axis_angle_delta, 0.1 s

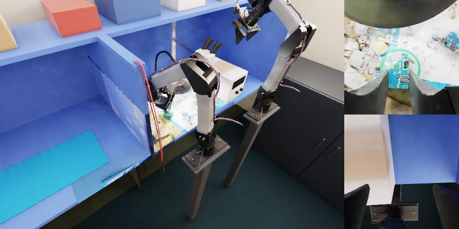R 274 -280 307, 50 -1 -86, -3 -100 -1, 87. L 304 228 65, 24 -72 -65, -96 -28 -5, 27. Camera -284 658 713, 56 -44 -70, -62 -79 0

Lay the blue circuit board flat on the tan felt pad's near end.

right position: 0.0 0.0 0.0; rotation: -0.05 -1.00 -0.01 0.1
left position: -0.6 0.3 -0.1; rotation: 0.41 0.34 0.85 3.9; gripper: 1.6
